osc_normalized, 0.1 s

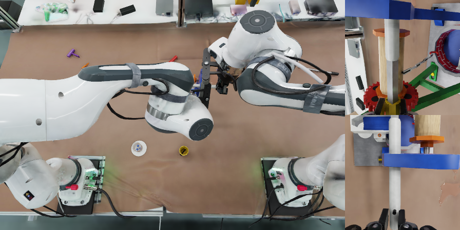R 337 -153 292, 8 1 -100, 99 -9 8, 14. L 351 32 283, 74 17 -65, -67 5 -74, 18. Camera -10 28 930, 33 2 -94, 0 -100 -3

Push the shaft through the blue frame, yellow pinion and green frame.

[0.001, 0.004, 0.001, 0.003, 0.009, 0.003, 1.00, 0.000, 0.000, 0.000, 0.000, 0.000, 0.000, 1.00]
